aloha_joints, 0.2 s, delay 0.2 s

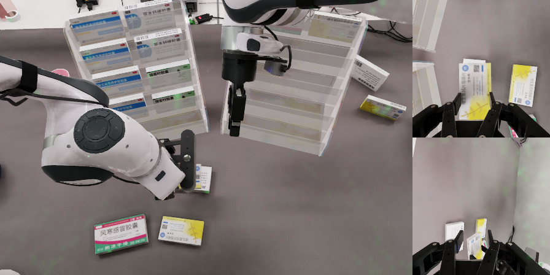R joints 22 36 24 -84 17 92 134, 349 -42 218, -64 8 -76, -76 1 65, 50. L joints -5 6 -48 -148 37 165 3, 274 107 120, 21 -17 -96, -98 0 -21, 56. Camera -23 2 799, 52 3 -86, 0 -100 -4
[-0.084, 0.110, -0.842, -2.587, 0.645, 2.886, 0.060, 0.63, 0.390, 0.630, 0.422, -1.473, 0.297, 1.609, 2.340, 0.56]

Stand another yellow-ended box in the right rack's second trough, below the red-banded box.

[-0.360, 0.177, -0.684, -2.419, 1.325, 2.732, -0.593, 0.63, 0.390, 0.630, 0.422, -1.474, 0.297, 1.609, 2.340, 0.56]
